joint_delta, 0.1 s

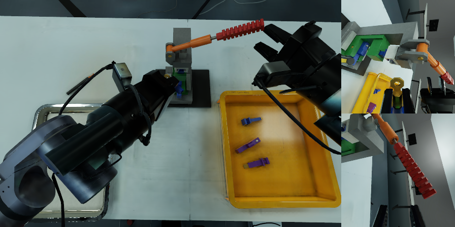R joints -19 -76 32 -121 82 16 -28, 402 -183 285, 79 59 -19, 28 -7 96, 31. L joints -14 34 -34 -134 3 41 -15, 322 14 225, 69 -59 -42, 29 -31 91, 12. Camera 139 14 612, 29 0 -96, 1 -100 1

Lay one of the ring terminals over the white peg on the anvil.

R504608609508556568461501 L500500500500500500500488
